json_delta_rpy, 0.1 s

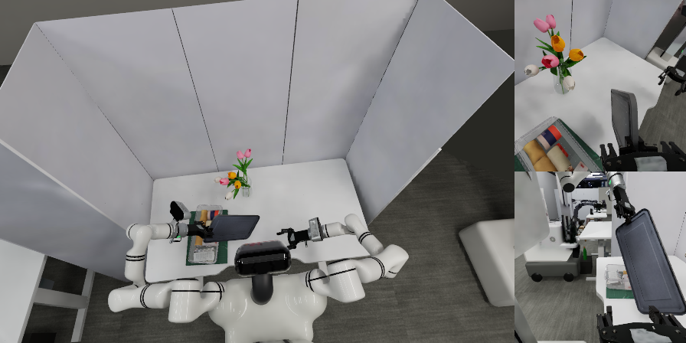R 231 -101 238, 3 90 -42, 100 -4 0, 60. L 293 210 325, 21 -63 -75, -78 -57 25, 9. Camera -110 15 1469, 50 -3 -86, -11 -99 -2

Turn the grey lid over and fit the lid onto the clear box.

{"right": {"grip": 1.00}, "left": {"position": {"x": -6.0, "y": 13.8, "z": -4.7}, "rotation": {"roll": 1.2, "pitch": -6.4, "yaw": -2.6}, "grip": 0.00}}
